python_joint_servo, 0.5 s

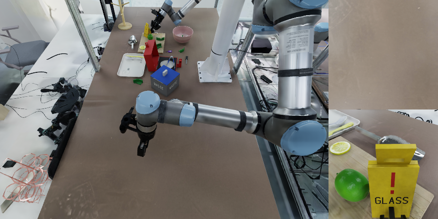R joints 53 -86 65 10 108 29, 556 -548 53, 55 45 -70, 63 -77 0, 26. L joints -92 -84 -104 -90 -133 7, 475 804 275, 11 5 -99, -21 -97 -7, 87. Camera 377 1125 1005, 2 -58 -81, -100 -3 0
right.servo_j([0.927, -1.506, 1.132, 0.172, 1.884, 0.507])
right.gripper.move(0.026)
left.servo_j([-1.599, -1.474, -1.820, -1.565, -2.325, 0.128])
left.gripper.move(0.087)

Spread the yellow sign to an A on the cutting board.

right.servo_j([0.917, -1.488, 1.104, 0.193, 1.870, 0.513])
